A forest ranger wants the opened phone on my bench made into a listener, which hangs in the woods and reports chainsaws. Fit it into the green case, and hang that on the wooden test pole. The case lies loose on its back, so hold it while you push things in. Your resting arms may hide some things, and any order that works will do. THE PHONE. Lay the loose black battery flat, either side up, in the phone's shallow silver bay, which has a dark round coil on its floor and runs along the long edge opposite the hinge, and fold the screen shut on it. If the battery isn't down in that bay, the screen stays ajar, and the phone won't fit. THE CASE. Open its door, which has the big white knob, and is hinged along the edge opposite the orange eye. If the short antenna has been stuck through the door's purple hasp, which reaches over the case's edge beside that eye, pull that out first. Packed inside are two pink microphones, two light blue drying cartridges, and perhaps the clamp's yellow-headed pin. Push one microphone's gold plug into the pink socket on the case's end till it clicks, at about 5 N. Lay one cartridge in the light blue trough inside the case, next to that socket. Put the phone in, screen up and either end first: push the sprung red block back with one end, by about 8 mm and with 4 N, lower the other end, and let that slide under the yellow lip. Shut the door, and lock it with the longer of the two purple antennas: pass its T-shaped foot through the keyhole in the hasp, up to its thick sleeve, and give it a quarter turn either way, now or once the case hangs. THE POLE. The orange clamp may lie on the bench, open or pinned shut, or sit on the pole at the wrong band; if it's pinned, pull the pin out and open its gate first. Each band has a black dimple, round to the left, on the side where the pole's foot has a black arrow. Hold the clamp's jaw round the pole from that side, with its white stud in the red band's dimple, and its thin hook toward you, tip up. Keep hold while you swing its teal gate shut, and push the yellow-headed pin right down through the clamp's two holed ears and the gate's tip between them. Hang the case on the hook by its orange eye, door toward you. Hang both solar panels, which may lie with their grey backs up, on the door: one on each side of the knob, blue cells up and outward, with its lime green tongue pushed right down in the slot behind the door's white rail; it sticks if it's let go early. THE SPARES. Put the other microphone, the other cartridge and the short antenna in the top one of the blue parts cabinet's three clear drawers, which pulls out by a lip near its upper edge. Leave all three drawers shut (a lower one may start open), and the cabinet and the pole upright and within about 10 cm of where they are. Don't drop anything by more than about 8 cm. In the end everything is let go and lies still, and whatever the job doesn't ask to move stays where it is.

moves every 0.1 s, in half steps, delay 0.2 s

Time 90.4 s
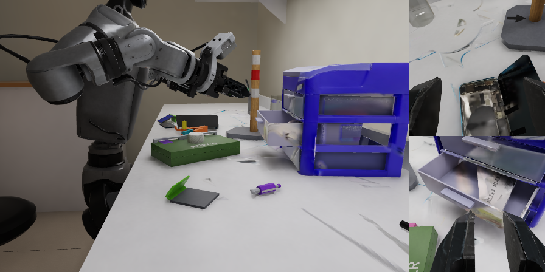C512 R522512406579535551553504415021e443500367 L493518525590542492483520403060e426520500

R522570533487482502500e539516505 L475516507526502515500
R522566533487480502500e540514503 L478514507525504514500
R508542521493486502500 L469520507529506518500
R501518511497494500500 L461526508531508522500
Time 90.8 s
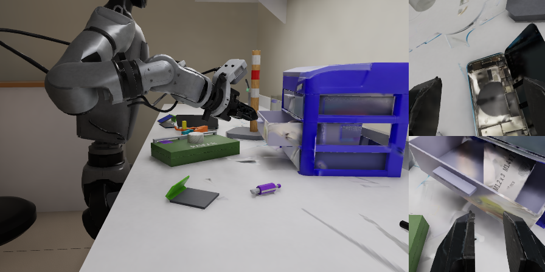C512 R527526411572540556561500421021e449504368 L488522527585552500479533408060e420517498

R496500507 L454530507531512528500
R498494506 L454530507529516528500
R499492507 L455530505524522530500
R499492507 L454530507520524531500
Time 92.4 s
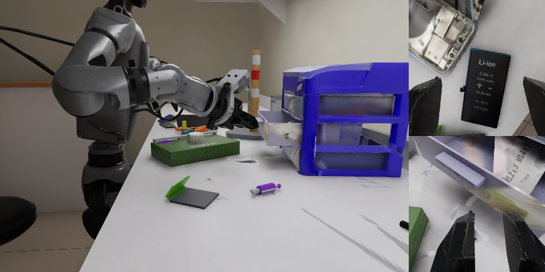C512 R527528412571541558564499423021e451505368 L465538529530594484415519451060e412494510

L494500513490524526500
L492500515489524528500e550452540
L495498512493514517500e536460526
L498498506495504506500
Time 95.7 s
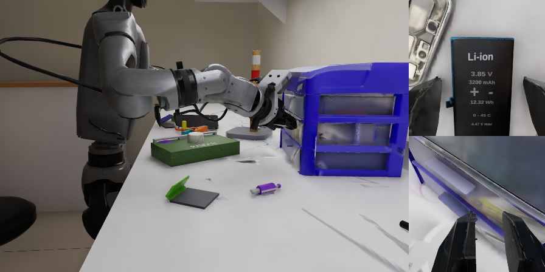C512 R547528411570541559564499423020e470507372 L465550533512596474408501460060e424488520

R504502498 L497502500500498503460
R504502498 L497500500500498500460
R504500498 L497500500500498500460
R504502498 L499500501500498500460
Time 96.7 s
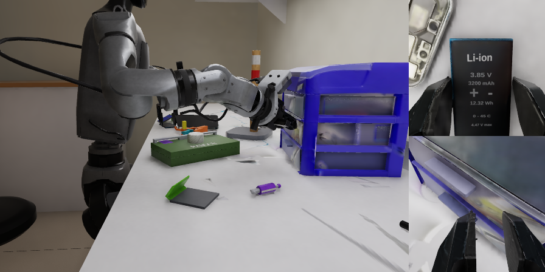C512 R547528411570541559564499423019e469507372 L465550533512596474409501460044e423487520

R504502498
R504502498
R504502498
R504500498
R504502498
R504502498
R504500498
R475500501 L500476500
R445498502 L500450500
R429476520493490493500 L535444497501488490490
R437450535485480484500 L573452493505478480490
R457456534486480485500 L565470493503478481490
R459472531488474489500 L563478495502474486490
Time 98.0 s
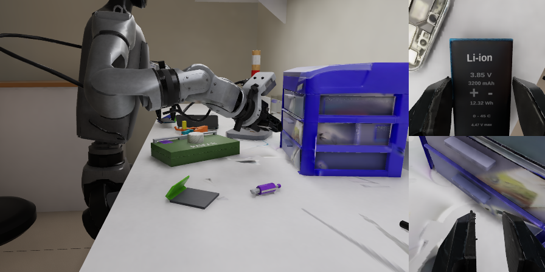C512 R538528411570543557565495424019e463506370 L464545533512596476411499454044e422485519

R458480527487468491500 L571482496501468484490
R453484525484462491535 L573488493499460486490
R458486527484460491535 L566496492497458489490
R463492523484458494521 L560498492497458492490
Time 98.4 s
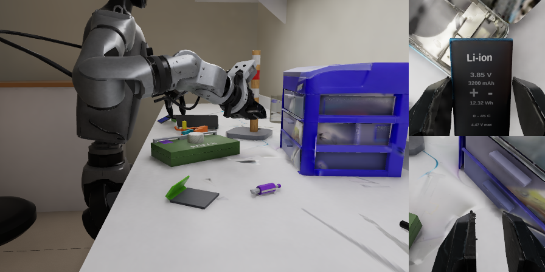C512 R530524416562544564576485437026e460501366 L475542533524595481422507438044e424485520

R463498521486458495505 L558500492495458493490
R466502518486458498500 L551502494493456496490
R468504515487458499500 L548502494493456496490
R470506513487458499500 L542502495493456499490
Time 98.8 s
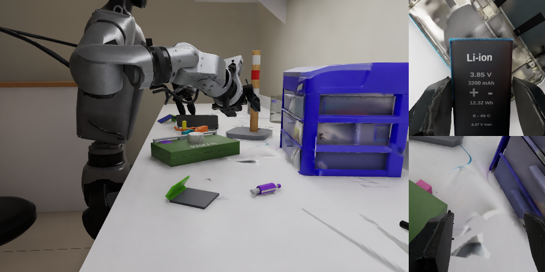C512 R523522421544549575590476463054e462496364 L487542532535593487445509417044e431487522

R470510513489458501500 L541500496494458500490
R471510512487458502500 L537498495493458502490
R472510510487458502500 L534498498493458502490
R472512507486458504500 L531498498490456502490
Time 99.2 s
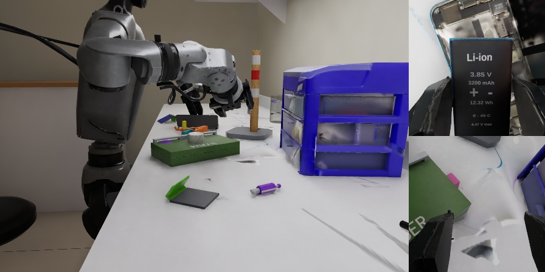C512 R518522424527554580595474486054e465495364 L494542531539592492466506406044e437490523

R471514506486458504500 L531496501490456502490
R472516504486458504500 L519494503496472502490
R473516506486458504500 L506494505500488503490
R473514506488458505500 L505490507
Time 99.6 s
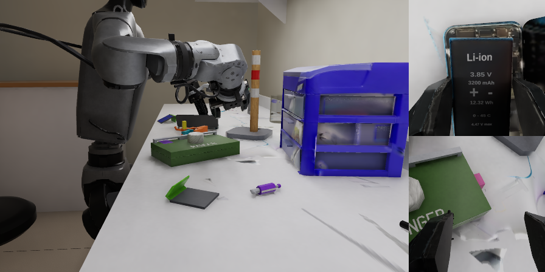C512 R513524426503561579595474517054e471494366 L500543529539592496493498400044e445495523

R473514506488460505500 L510488504
R473514506488460505500 L513484504504502493490
R476514506488458505500 L513484504504502493490e499482504
R476514506488458505500 L513486504502502494490e499480504
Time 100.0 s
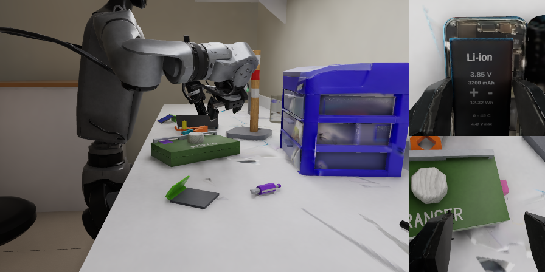C512 R509526428483567572588477542054e477495369 L499543530537593497495498400044e446496523

R476514503486458504500e538488520 L508492500
R476514503486458504500e538482520
R476514503488458505500
R473512506491458508500
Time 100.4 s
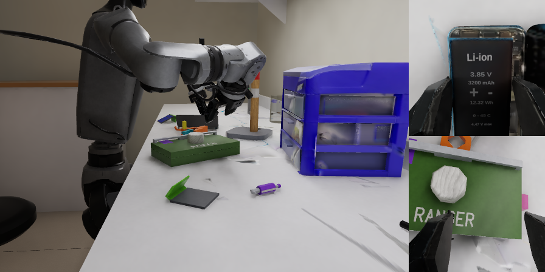C512 R506527429467571562575481563054e483495373 L501542530539592497494499400044e446494523

R476512506489458506500
R480510504488460505500e540476530
R480512504488460505500 Le497484503
R482508500492474506500 Le496482504
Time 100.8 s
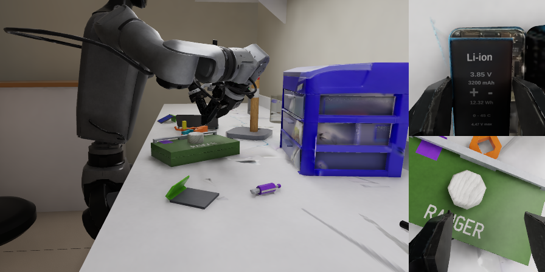C512 R502529431452574546557487581054e490494378 L501542530539592497494499400044e446493523

R483508501492476506500
R486504504493474505500e527474527 L498506496
R488504505493474505500
R485508502492474506500
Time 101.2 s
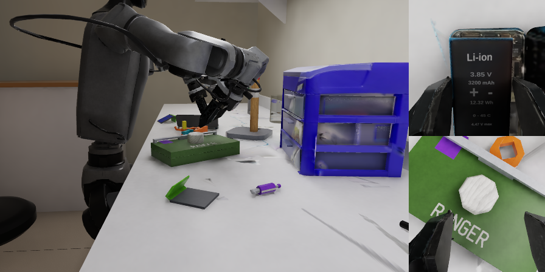C512 R500530431443576531540493591054e495490382 L501541530539592497494500400044e446492523

R486506504492472506500
R489502503492474503500
R492502500496486504500
Le497488503
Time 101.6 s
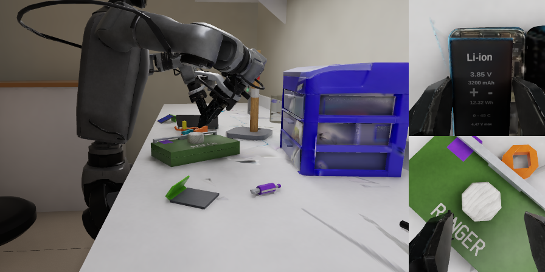C512 R498531432438577517524498597054e499486388 L501542530539592497494499400044e446491524

Le497490503
R503496503
R503496503
R503496503
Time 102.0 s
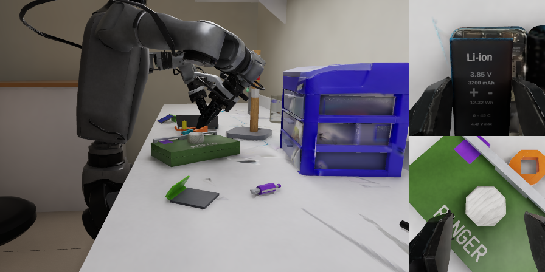C512 R496532432436576513520499598054e500485390 L501542530539592497494500400044e445490524

hold
hold
hold
hold
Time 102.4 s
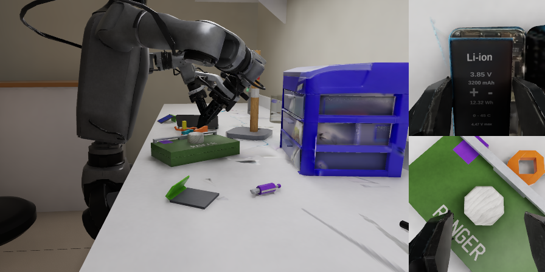C512 R497531432436576514520499598054e500485390 L501542530539592497494500400044e445490524

R492516500 L497512500
R484528499 L496522502
R483532498 L497524500
R484528499e503496505 L499518501
R489526501e506490508 L497514503
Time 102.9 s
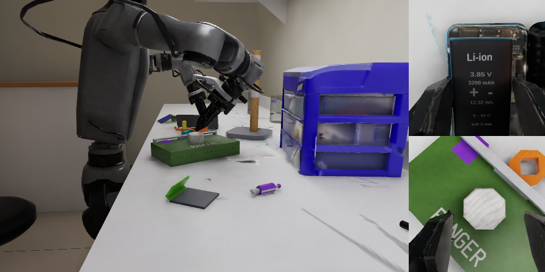C512 R495535432436576514520499598054e500486390 L500544530539592497494499400044e445491524

R489524498 L497514503
R489522498499498501500 L499512501
R491518498 L497512500
R493520496 L496512502
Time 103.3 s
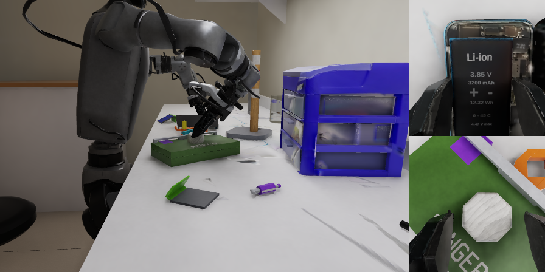C512 R493538433436576514519499598054e501485391 L500546530539592497494499400044e444492523

R494516498e505492507 L496510502
R497510497e506488508 L493506502
R497504497 L490504502
R496504499 L492502500
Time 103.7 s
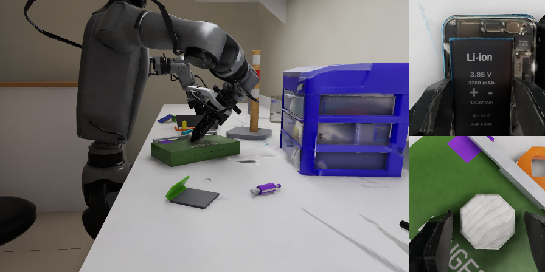C512 R493540433437577512518499598054e501485392 L499548530539592497494499400044e444493523

hold
R500502500500502500460 L499500499503500500514
R499500499500502500460 L499500499503500500508
R499500499500500500460 L500500497500500500505
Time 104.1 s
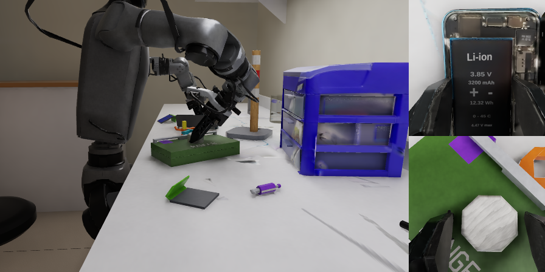C512 R492541433436576512518499598041e501485392 L498548531539592498495500400045e443493523

R501500499500500500463
R501500499500500500463
R500500500500500500463
hold
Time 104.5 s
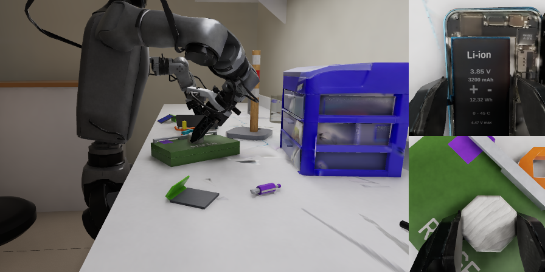C512 R492541433436576513519499598038e501484391 L498548530539592499495501400051e442492523

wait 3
R502500504500516500490 L496484504
R505500507500532500490 L491468508
R505500510500542503490 L487454512
R502500513500544503490 L491450510
R501500514500544503490 L484456499509506484500
R499500513500544503490 L479462487517512472500
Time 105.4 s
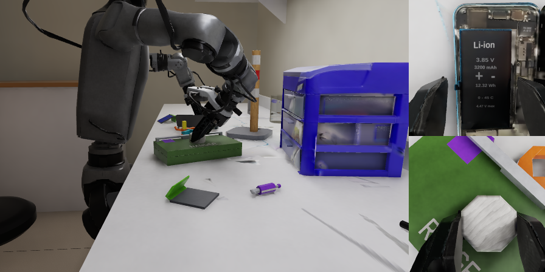C512 R494541434441576526539499592038e499483387 L496542532539592499495501400051e438490523

R501500514501544501490 L483456480525516460500
R502500513501544501490 L498440485533518451500
R502500513501544501490 L486444485536518454478
R501500514501544501490 L481448483536518457478
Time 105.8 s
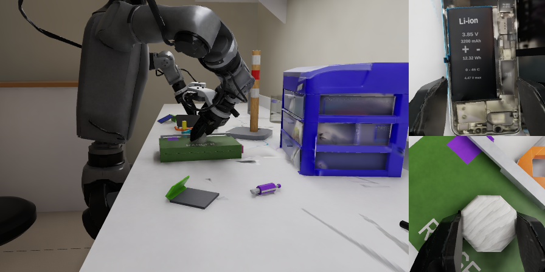C512 R494541435450576541562499578038e497481382 L489539528552585503490509401051e425491519

R501500514500544503490 L477450477534520458489
R499500513500544503490 L476454470533520460500
R501500511500544503490 L470460465535520461500
R499500510501544501490 L469464459533520463500
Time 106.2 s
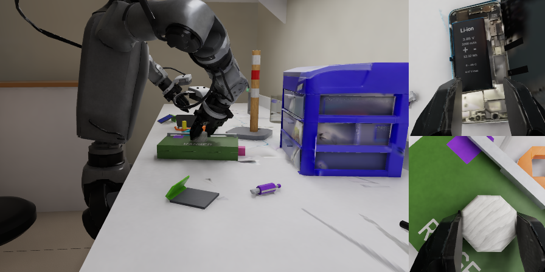C512 R495541437461576552579499561038e494479379 L484533526569571511488527404030e411493509

R501500511501544501490e480506480 L469472448532520464500
R501498511501544501490e482508481 L470476441532522464500
R503498511500544500490 L474486434532520467500
R505500510500544500490 L475498429531516468500
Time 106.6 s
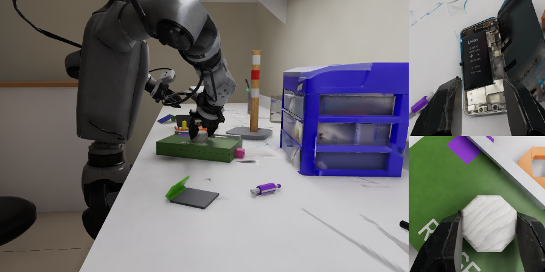C512 R496541439478575562594499534038e491478375 L477527519586547518491550414030e399493489

R503500508500536500490 L499518432526512477500
R502498507500528500490 L516532440518508486500
R500500506500522500490 L526534453511504494500
R499498504500518500490 L518532462505502497500
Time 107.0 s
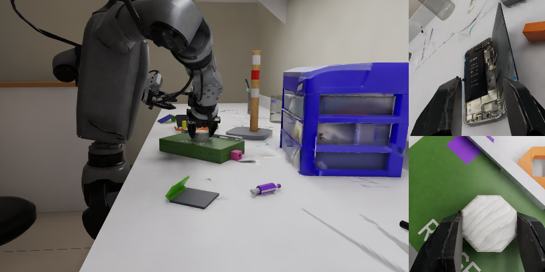C512 R497541441493576565599499511038e489479374 L476529511594529520496566425030e398496476

R500498503500514500490 L514526469504500498500
R497498503500508500490 L506518476
R500500506501518501490 L502508483
R502498507503532500490 L498504487
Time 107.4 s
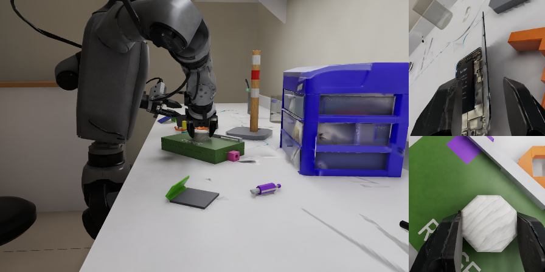C512 R498541441499576565600499502038e489479374 L480533507594526522497569428030e400501474

R502498510503540500490 L499502489
R499498510500542500490 L498502490
R502498510500542500490 L498502490
R500498508501542501490 L497500492
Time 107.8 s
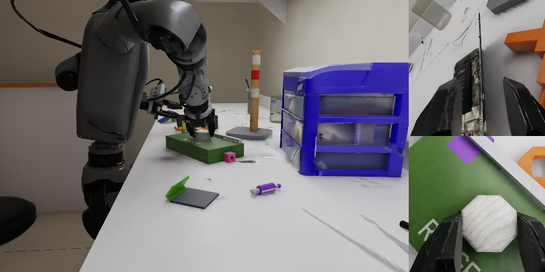C512 R499541442512576564599499483038e489481374 L480533506594526522497569428030e400502473

R503498508501544501490 L498500493
R503498508501544501490e499544510 L501498496
R505498507500544500490e499548513 L501498499
R503496505501544499490 L500498500
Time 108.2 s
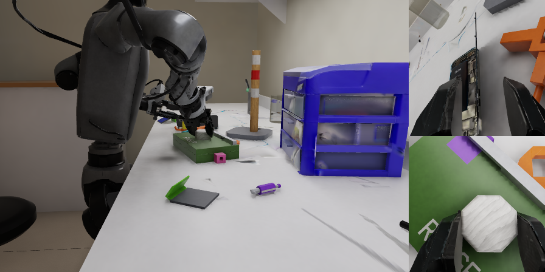C512 R500541444531576558589499454038e490487376 L480534505594527521497568427030e400501473

R503498505500542500490
R504498504501544499490
R503498503501528499490
R501498499501514499490
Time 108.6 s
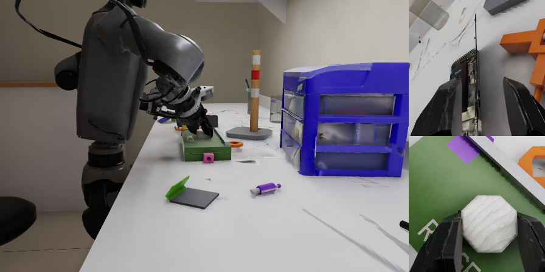C512 R500541445543575549576499435038e490493378 L480534505594527521497568427030e400501473

hold
hold
hold
hold
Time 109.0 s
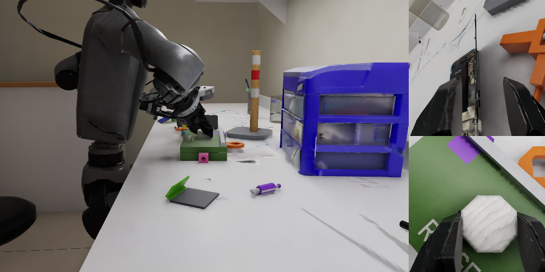C512 R501541445547575545570499428038e490497380 L480534505594527521497568427030e400501473

hold
hold
hold
hold
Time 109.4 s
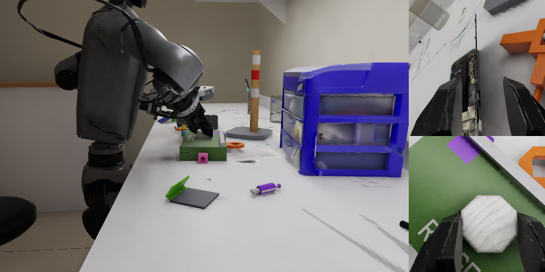C512 R501541445548575545569499428038e490497380 L480534505594527521497568427030e400501473

hold
R499500501500498500514 L506510511499500499484
R499500501500500500514 L513522525497502497484
R494470498500500500512 L512528529496500499491
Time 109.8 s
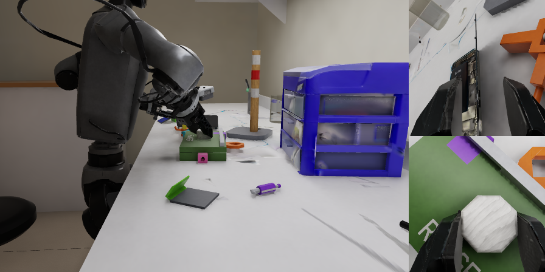C512 R501541445548575545569499428039e490496380 L480533506594526521497568427022e400502474

R491442492 L507528528
R491452492 L502518518
R491458492506486500500 L502512513
R497456489511474497500 L502510510
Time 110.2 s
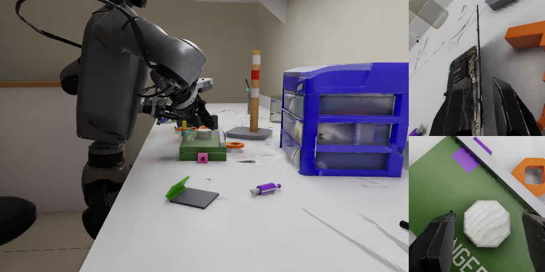C512 R500533444548574546570499429051e490492378 L482537510595526520497567426014e402505478

R499444489514466491487 L503506508497500500486
R494442495518462492487 L500504506497500500486
R497442495518460489493 L501498511483500501500
R506434490517460483500 L501494514469500502500
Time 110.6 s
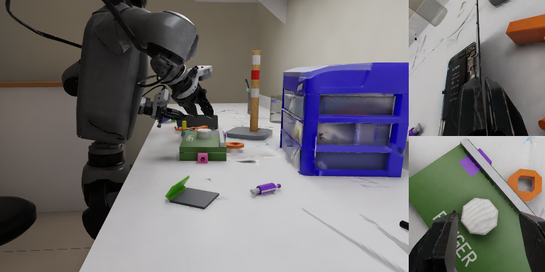C512 R499527442540570559581503441039e484483371 L482538511595526519497567425002e402506480

R515430489517460478500 L501492520458498502500
R512438487519460482500 L500492521453498504500
R515442486522460485500 L498494523453498504499
R522444482522462482500 L499494526453498504499
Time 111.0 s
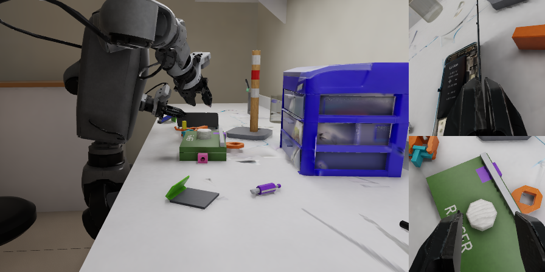C512 R498518438527563573592504462039e473475365 L483536513595530513496550413002e402504484

R524450479524460479500 L499496526453496504499
R526452480527458479500e481520491 L499498528453496504499e508502524
R528474463529462480500e475582467 L497500530455496505499e510504525
R518518438521468492500e474620463 L497500530455498505499
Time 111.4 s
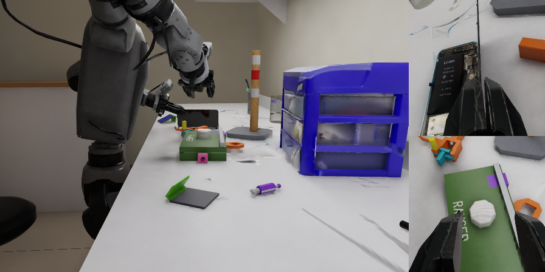C512 R499512435515554583598501482039e467463365 L483535516594533505496528404002e402503489

R518550425508482494500e472608478 L497502527459498504499
R521552438501484487500 L496504526463498505499
R505566443499492499500 L497506524468496503499
R500572449 L497506524469496505499
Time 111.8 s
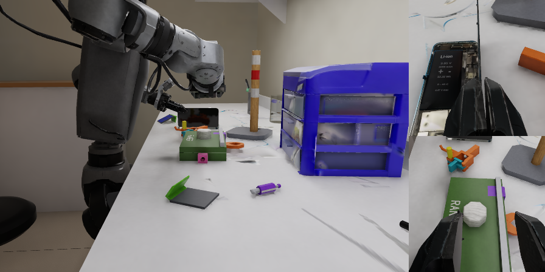C512 R502516426500540592600495502039e463480361 L483534520594535495495500400002e404503495

R497574455497502503500 L497508524469496505499
R496574459 L496508523469498505499
R492574461497508503500 L496508523469498505499
R489576461496510504500 L496510523469496505499
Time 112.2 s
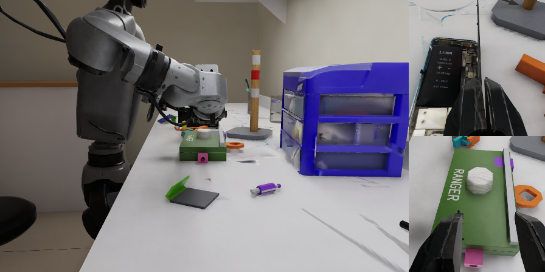C512 R501527419498539592600496503039e461489362 L484534522593535490495484401002e406503498

R488576462495510503500 L496510523469496505499
R494550473496508502500 L496512526463496505499
R498522485 L496514529458496505499
R501504490 L494514527459496507499
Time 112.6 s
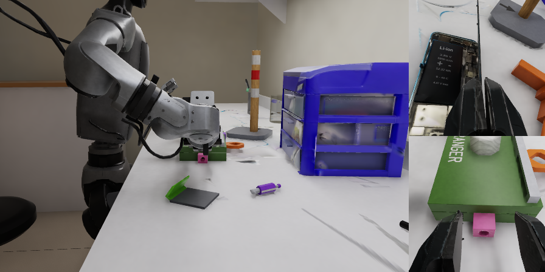C512 R499540414501540592600498499039e459497364 L484535524593533483495467406002e409503502

R501500493 L494516524462496506499
R501500493 L494514522472496504499
R502500494 L495512517479496505499
R502500494 L494510513488496505499
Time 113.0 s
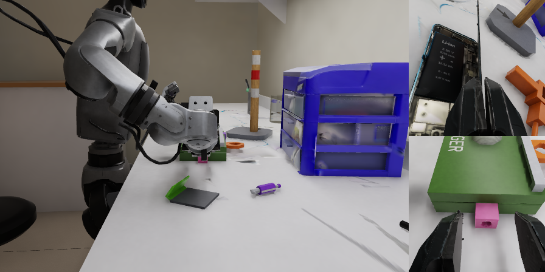C512 R498541414502541591600498499039e459498365 L484536527592529475495446416002e413503507

R504500496 L495508512490496505499
L495508512495496503514
L496506510497496503511
L499502510501496501506
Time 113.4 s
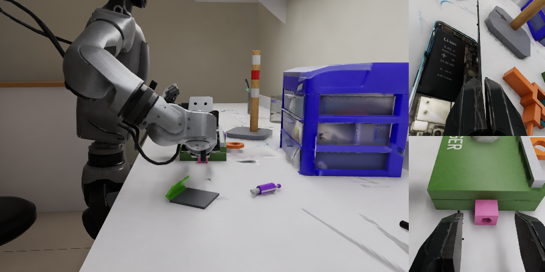C512 R498541413503541591600499498039e458498364 L483537527592529473496439421005e415504508

L499498510
L500498508
L500496508
L504506522514502505540
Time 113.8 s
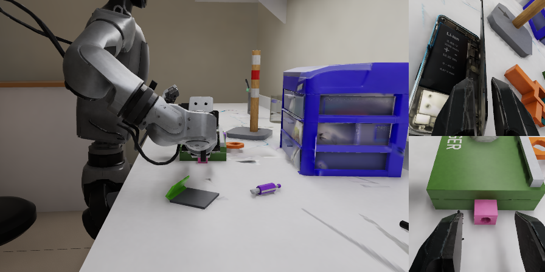C512 R498541413503541591600499498039e458498364 L483538528592529474497439421012e415504509

L506518535526506510540
L507526544535508515525
L505526539533508514506
L502520528525506511500
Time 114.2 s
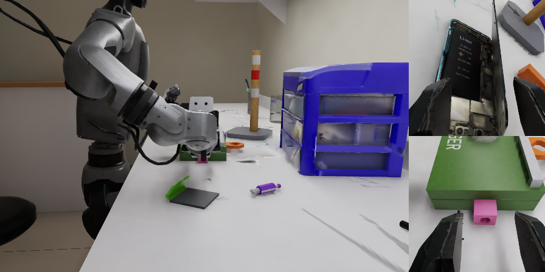C512 R498541413503541591600498498039e458498364 L484540533590536476497449414051e417503510

L501516517527504508500
L503512511533504505500
L506510505540504503500
L507508504540504503500
